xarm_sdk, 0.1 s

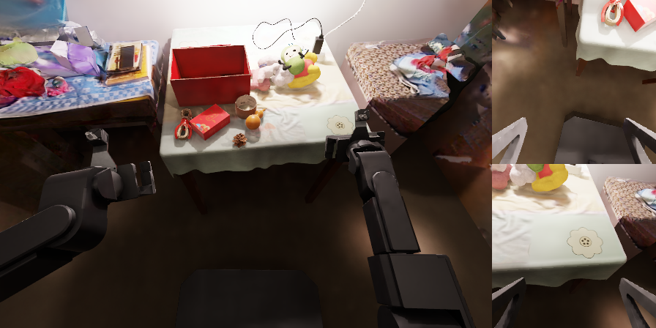R 609 -272 110, 84 -9 -53, -1 -99 16, 99. L 428 290 170, 49 11 -87, 23 -97 1, 99. Base. Camera 217 24 621, 50 0 -86, 1 -100 1
right.set_servo_cartesian([608.6, -271.6, 109.6, 163.4, -56.3, 13.5])
right.set_gripper_position(844)
left.set_servo_cartesian([428.3, 290.3, 169.8, 179.4, -29.9, 13.5])
left.set_gripper_position(845)
base.move(0.0, 0.0, 0.0)

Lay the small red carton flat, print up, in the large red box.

right.set_servo_cartesian([608.5, -271.8, 109.5, 163.4, -56.2, 13.5])
left.set_servo_cartesian([428.1, 290.2, 169.6, 179.5, -30.0, 13.6])
base.move(10.2, -0.9, -0.4)
